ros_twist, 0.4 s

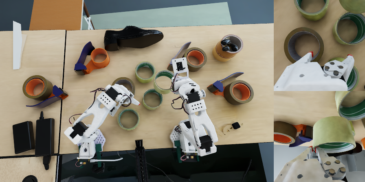R 205 -144 127, 65 9 -75, -14 99 -1, 3. L 160 32 88, 23 -22 -95, -68 -73 0, 67. Camera 6 14 696, 26 -3 -96, -5 -100 2

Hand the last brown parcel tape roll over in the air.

right_twist: {linear: {x: 0.000, y: 0.000, z: 0.000}, angular: {x: 0.00, y: 0.00, z: 0.00}}
right_gripper: {position: 0.000}
left_twist: {linear: {x: -0.005, y: -0.004, z: -0.003}, angular: {x: 0.00, y: 0.01, z: -0.03}}
left_gripper: {position: 0.068}
